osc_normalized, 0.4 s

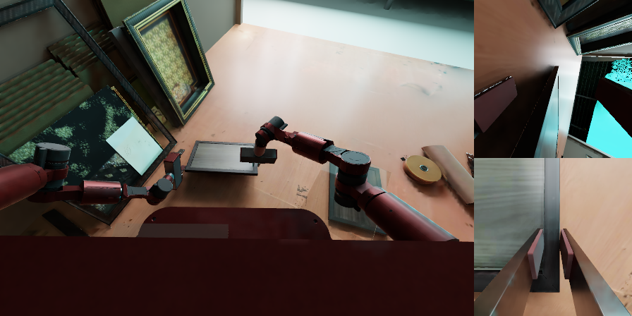R 619 -101 88, 22 -2 -97, -5 -100 1, 19. L 645 273 80, 90 -14 -41, 40 -5 91, 92. Base. Camera 95 0 908, 56 -1 -83, 1 -100 1

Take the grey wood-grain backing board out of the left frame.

[0.000, 0.000, 0.000, 0.000, 0.000, 0.000, 1.00, -0.019, -0.151, -0.007, 0.004, 0.002, -0.007, -1.00, 0.000, 0.000, 0.000]
